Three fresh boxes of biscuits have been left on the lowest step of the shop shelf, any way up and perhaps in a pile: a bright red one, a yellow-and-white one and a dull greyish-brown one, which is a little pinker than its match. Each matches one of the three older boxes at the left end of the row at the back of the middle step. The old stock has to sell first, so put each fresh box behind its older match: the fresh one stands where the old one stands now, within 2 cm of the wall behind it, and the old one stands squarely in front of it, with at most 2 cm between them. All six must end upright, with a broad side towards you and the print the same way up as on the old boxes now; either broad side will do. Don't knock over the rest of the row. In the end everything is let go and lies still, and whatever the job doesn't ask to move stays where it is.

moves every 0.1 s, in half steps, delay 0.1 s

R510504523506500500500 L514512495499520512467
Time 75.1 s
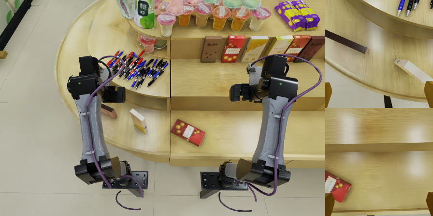C560 R582660358505587549600496497093 L444662361499589546600503497093

R520508549512500501500 L527524492496542522467
R537512587524500500500 L535530487495560535483
R547514621536500501500 L533518485499570540500
R551510639548498502500 L525508486505574544500
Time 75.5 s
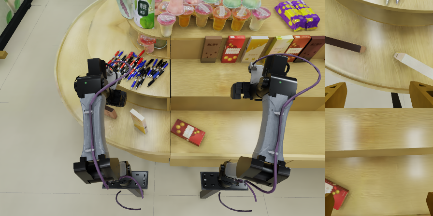C560 R586663364506585552600497495093 L449668360501591541597510477061

R551502649558496502500 L521506486505574546500
R549490649564494499500 L519508489504576546500
R547480649566494499500 L519510490502576546500
R545476647568494499500 L517512491502576546500
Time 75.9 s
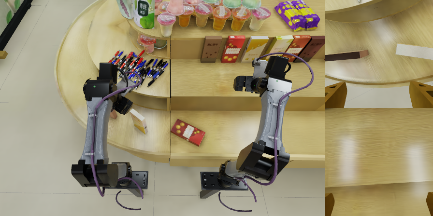C560 R594670382505574567600500493093 L454671358498592540578526444061

R547472645568496499500 L517512489502576546500
R549472643566498499500 L517508489502578546500
R551468643566498501500 L517506491502578546500
R546466631560498501500 L517508491501576544500
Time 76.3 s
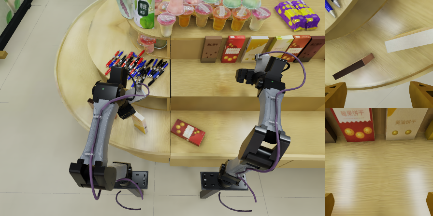C560 R602674401505556582600500494093 L458675357495592539545537419061

R541464615554498502500 L515512489501576544500
R531462594544498501500 L515512489501576544500
R526456578538498499500 L515510489502576546500
R518446553532498500500 L517512491502576546500
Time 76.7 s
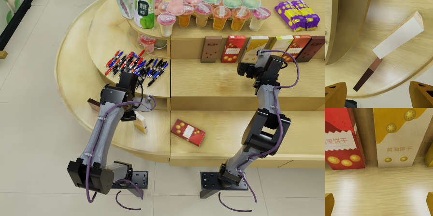C560 R608678417504543590600503494093 L463679355492592539504539408061

R513436537528498498500 L517514491502576546500
R508436523524498498500 L515520491499576544500
R506442520522498498500 L515524491499576544500
R505450518518500501500 L510530495501562538500
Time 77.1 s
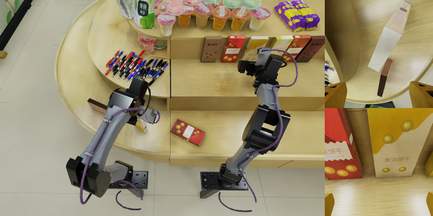C560 R609677421505537593600502494093 L467684353489591540462533414061

R505454516516500501500 L502536498502550530500
R505458514514500501500 L494520502506530520500
R505458514514498501500 L494502502507518512500
R505458514514498499500 L496486504509510507500
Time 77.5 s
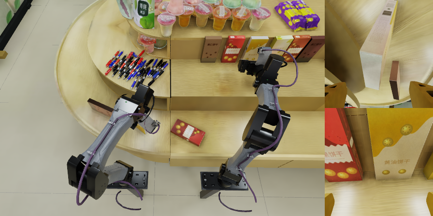C560 R609676421505536593600502494093 L468691353487591540439525425061

R505458514514498499500 L496486500506506506500
R505458514514498499500 L494488496504504504500
R505458514514498499500 L494488496504504504500
R505458514514498499500 L494490496504504504500
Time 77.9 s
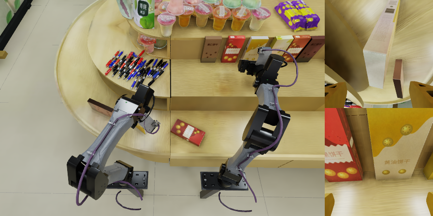C560 R609676421504536593600502494093 L468690354487590542437526426061

R503462514514500499500 L494488496504504504500
R503476510510500501500 L494490494
R500494506 L494490494
R498502504 L494490494
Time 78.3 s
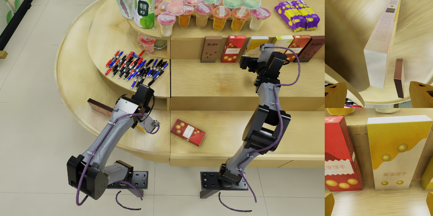C560 R610671422504530595600502495093 L469690354487590542437526427061

R500504502 L494490494
R500506502 L494490494
R500506502 L494490494
R500506502 L494490494
R500506502 L494490494
R500506502 L494492494
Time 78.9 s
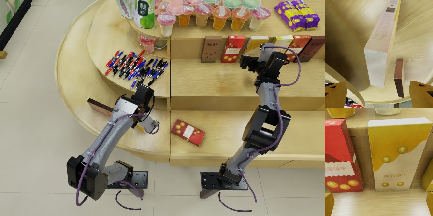C560 R610670422504529595600502495093 L468690354487589543437526427061

R500506502 L494496494
R500504502 L496500496
R500504502 L498502496
L498502496
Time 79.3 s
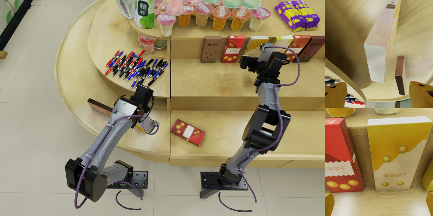C560 R610671423504530595600503495093 L468689354487588545436527428061

L498502496
L498502496
L498502496
L498502496
L498502496
L498502496
R510488527504500498500 L498520504490498505500
R520478555508500497500 L499536512483498507500
R528476572510500495500 L499552516477496512500
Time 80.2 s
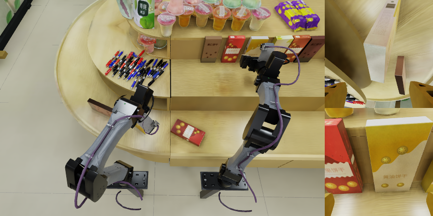C560 R611670425504529596600503495093 L468689354487589544436526428061

R527482570510500495500 L499558516475496512500
R523492558506500498500 L501550512479498510500
R522496554506500498500 L501544512481498510500
R515500545 L499540510483498507500
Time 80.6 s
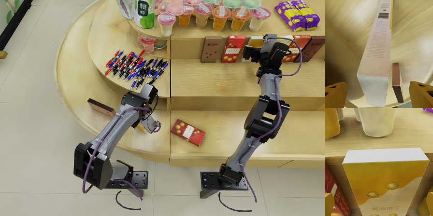C560 R616667437505523597600501495093 L469697355481593533434513426061

R511506541504500498500 L499538510485498507500
R506510530 L499530508488498505500
R506510524 L498524506490498505500
R503506514 L498518506492498503500
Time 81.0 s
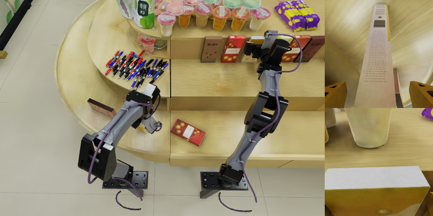C560 R618667443505521598600500495093 L469702356478594526434505425061

R501504508 L498514506494498502500
R500506502498500500460 L498510506496498502460
R500506502498500500460 L498508506496498500460
R500508502498500500476 L498508506496498500460
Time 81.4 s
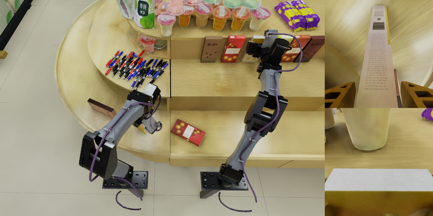C560 R619667444505520598600499495076 L469703356477594525434503425033

R498506502498500500478 L498508506498498500478
R498506502498500500478 L498508506498496500482
R498506502498500500478 L498508506498496500482
R498506502 L498508506496496500482
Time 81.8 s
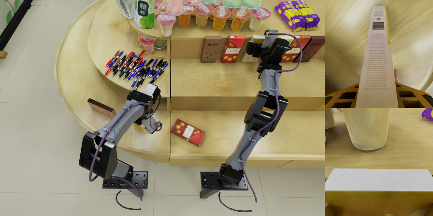C560 R619667444505520598600500495075 L469703356477594525434503425019

R496506502 L498508506
R498506502 L498508506
R500506500 L498508506
R500506500 L498508506
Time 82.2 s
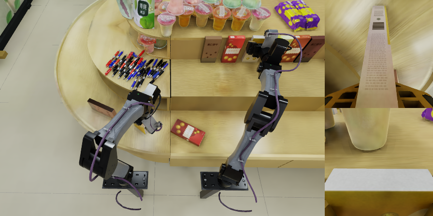C560 R619667444505520598600499495075 L469703356477594524434503425019

R499484490498504500490 L498506506
R500462478498506500490 L498504504
R502454452500512500490 L498488502506498496490
R500446426500518500490 L498472500514498493490
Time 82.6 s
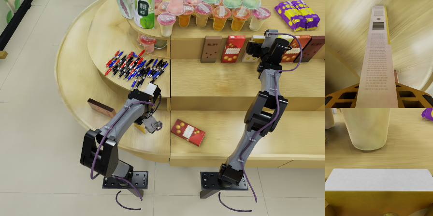C560 R619667444505520598600500495075 L469704356476594523434502425019

R502442394502524500490 L496444496525498488490
R505436375504530498490 L495418492537498483490
R534438391508532495490 L523410490532492467490
R561444411510534495490 L553420490519486456490
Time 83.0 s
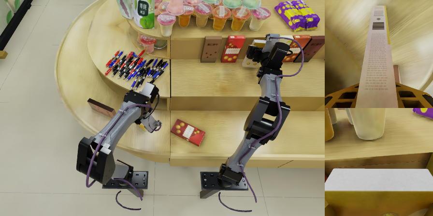C560 R617664432512524596599501487075 L468697356481593532435513425019

R606460442510540495490 L578434492504482446490
R631480458508542495490 L589444487495478438490
R632484470508540495490 L591454481489478435490
R627484484508536495490 L589458479487478433490
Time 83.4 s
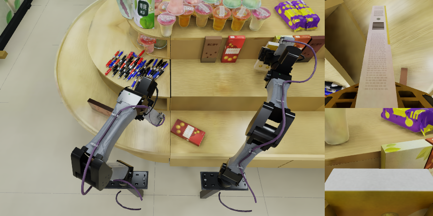C560 R632661423528522593596500471075 L476686357498592538447532422019

R602486492508528495490 L589458479487478431490
R582484494508520495490 L589454483489480429490
R550480492506514496490 L589452487490480427490
R528474494506510496490 L590446493494480424490
